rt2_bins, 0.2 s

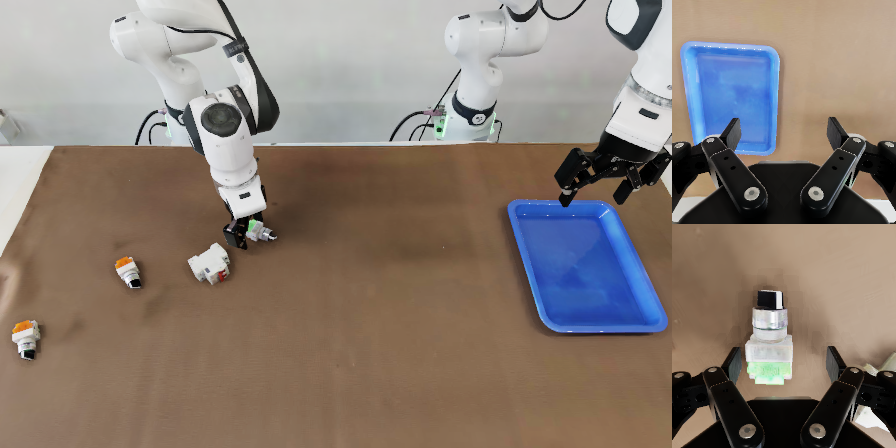R 441 -196 16, -1 2 -100, 92 -38 -2, 78. L 602 396 321, 7 -2 -100, 6 -100 2, 88. Camera 1052 -30 880, -59 3 -80, 3 100 2

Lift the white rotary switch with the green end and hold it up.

0 126 129 124 128 128 128 30 128 128 128 128 128 128 0
